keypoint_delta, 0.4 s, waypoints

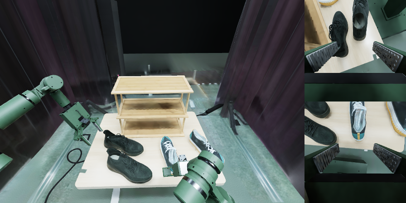R 114 603 314, -6 91 41, 99 2 10, 85. L -309 574 484, 41 91 -8, -35 8 -94, 85. Base. Camera 750, 0 56 83, 100 0 0

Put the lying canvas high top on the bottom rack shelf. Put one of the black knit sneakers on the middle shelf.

R499500500501500499501500499 L500500500500500500500500500 B520502498
